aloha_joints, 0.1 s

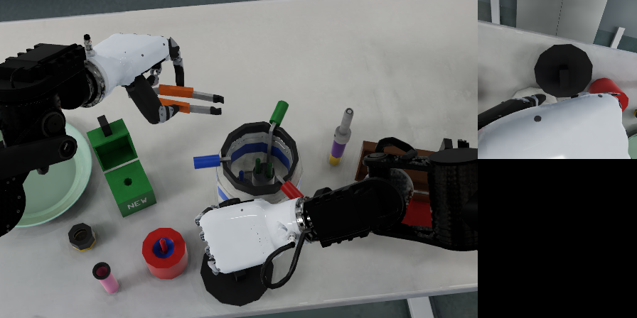R joints 86 -11 -21 75 -133 -16 15, 362 35 97, 11 3 -99, -22 98 0, 36, tips -27 114 187, -32 173 207, -38 125 157, -59 130 148, -79 136 140. L joints -60 23 -46 -71 92 -38 18, 523 107 237, -10 -52 -85, 97 -23 3, 29, tips 10 115 196, 12 179 203, 23 127 151, 45 133 145, 66 138 140. Camera 82 64 888, 47 -4 -88, -8 -100 0
[-1.051, 0.407, -0.798, -1.231, 1.603, -0.662, 0.309, 0.31, 0.010, 0.115, 0.196, 0.012, 0.179, 0.203, 0.023, 0.127, 0.151, 0.045, 0.133, 0.145, 0.066, 0.138, 0.140, 1.502, -0.184, -0.371, 1.313, -2.326, -0.271, 0.263, 0.38, -0.027, 0.114, 0.187, -0.032, 0.173, 0.207, -0.038, 0.125, 0.157, -0.059, 0.130, 0.148, -0.079, 0.136, 0.140]

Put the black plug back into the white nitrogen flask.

[-1.051, 0.407, -0.798, -1.231, 1.603, -0.662, 0.309, 0.37, 0.010, 0.116, 0.196, 0.012, 0.178, 0.203, 0.023, 0.127, 0.151, 0.045, 0.133, 0.145, 0.066, 0.138, 0.140, 1.476, -0.126, -0.407, 1.271, -2.347, -0.322, 0.256, 0.45, -0.027, 0.115, 0.187, -0.032, 0.173, 0.207, -0.038, 0.125, 0.157, -0.059, 0.130, 0.148, -0.079, 0.136, 0.140]
